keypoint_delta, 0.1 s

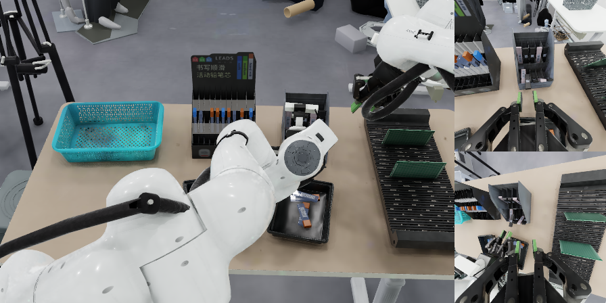R 324 761 985, -35 92 20, 94 35 4, 26. L 174 886 965, 10 65 75, 99 -4 -11, 25. Camera 968, 0 68 74, 100 0 0

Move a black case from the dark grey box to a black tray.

R506499499497495510496498504 L507512494495487512495484511
